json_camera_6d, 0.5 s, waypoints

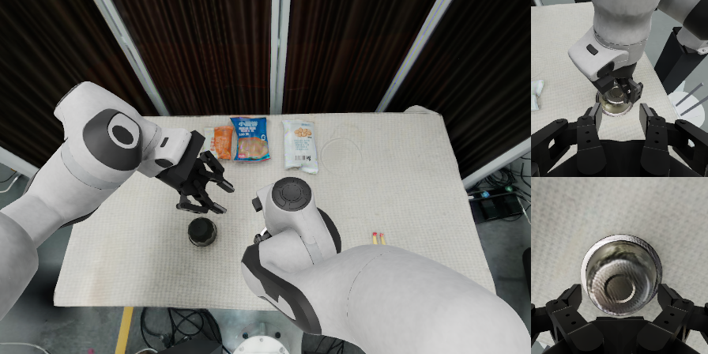R 41 162 819, -1 41 91, 90 -39 19, 85. L -93 45 658, 64 52 57, -28 85 -45, 43. Camera 882, 1 -41 -91
{"right": {"position": [0.041, 0.162, 0.819], "rotation": [-0.434, -0.824, 0.365, 0.901, -0.391, 0.187], "gripper": 0.085}, "left": {"position": [-0.093, 0.045, 0.658], "rotation": [0.718, -0.130, -0.683, -0.278, 0.847, -0.453], "gripper": 0.043}}

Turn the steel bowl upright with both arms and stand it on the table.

{"right": {"position": [0.042, 0.168, 0.826], "rotation": [-0.434, -0.821, 0.371, 0.901, -0.392, 0.188], "gripper": 0.085}, "left": {"position": [-0.093, 0.045, 0.658], "rotation": [0.717, -0.130, -0.685, -0.279, 0.847, -0.453], "gripper": 0.043}}
